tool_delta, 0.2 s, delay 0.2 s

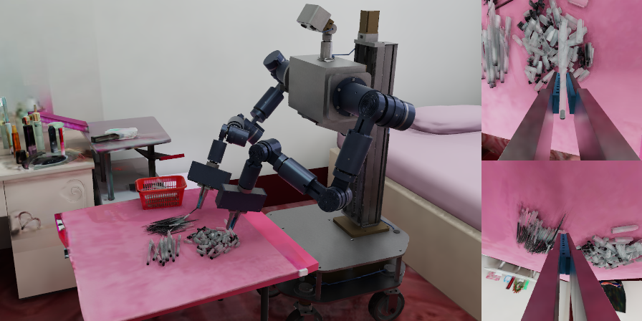R -161 838 1782, -31 89 -34, 88 13 -45, 1. L -37 824 1581, -31 94 12, 91 26 33, 8. Camera 908, 0 34 94, 100 0 0

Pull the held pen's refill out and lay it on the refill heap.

R510479534506509547499 L498499501500500500492
